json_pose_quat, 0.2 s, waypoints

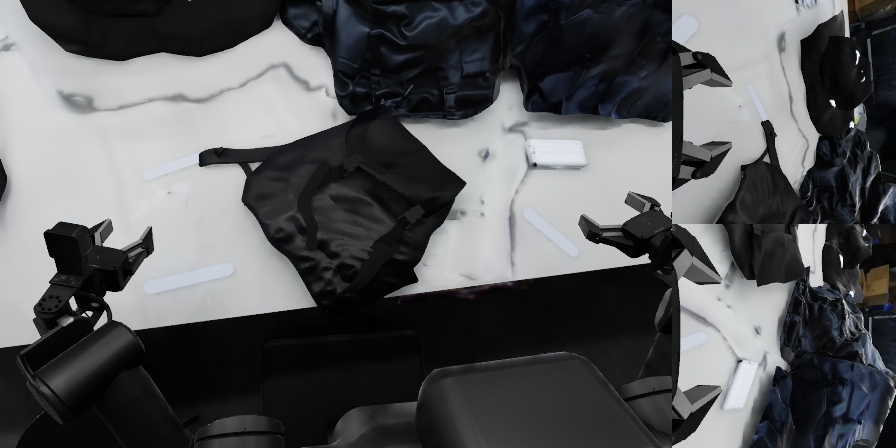R 360 -444 231, 76 28 -59, 36 -93 2, 107. L 354 457 194, 78 -19 -59, -23 -97 1, 67. Camera 168 166 955, 23 -11 -97, -7 -99 10
{"right": {"position": [0.360, -0.444, 0.231], "rotation": [0.072, -0.875, -0.167, -0.449], "gripper": 0.107}, "left": {"position": [0.354, 0.457, 0.194], "rotation": [0.056, 0.887, -0.100, 0.447], "gripper": 0.067}}

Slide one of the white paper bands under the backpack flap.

{"left": {"position": [0.347, 0.527, 0.130], "rotation": [-0.067, 0.886, 0.159, 0.430], "gripper": 0.046}}
